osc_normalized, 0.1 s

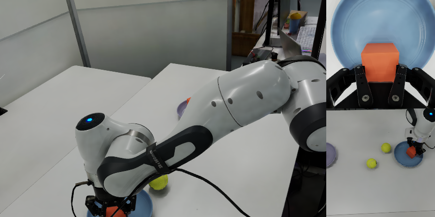R 553 434 38, -1 1 -100, -70 -72 0, 54. Camera 46 716 760, 58 -60 -55, -76 -65 -9

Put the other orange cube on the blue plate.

[0.000, 0.000, 0.000, 0.000, 0.000, 0.000, 0.68]
